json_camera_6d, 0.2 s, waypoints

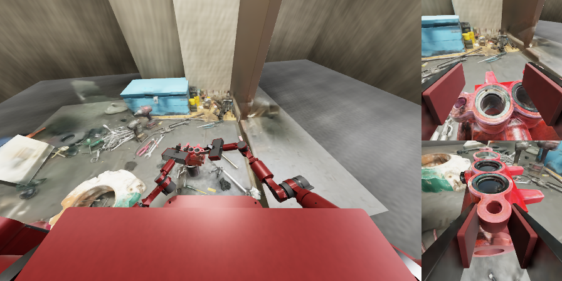R -54 78 866, -86 17 48, 22 -74 64, 28. L -193 41 843, 25 -53 81, 97 18 -17, 59. Base. Camera 1046, -1 -66 -75
{"right": {"position": [-0.054, 0.078, 0.866], "rotation": [-0.467, -0.654, -0.595, 0.215, -0.737, 0.641], "gripper": 0.028}, "left": {"position": [-0.193, 0.041, 0.843], "rotation": [0.053, -0.825, -0.562, 0.968, 0.182, -0.175], "gripper": 0.059}, "base": [0.000, 0.000, 0.000]}

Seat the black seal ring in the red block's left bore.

{"right": {"position": [-0.054, 0.078, 0.866], "rotation": [-0.467, -0.654, -0.595, 0.215, -0.737, 0.641], "gripper": 0.018}, "left": {"position": [-0.217, 0.039, 0.829], "rotation": [0.074, -0.830, -0.553, 0.979, 0.166, -0.119], "gripper": 0.058}, "base": [0.000, 0.000, -0.001]}
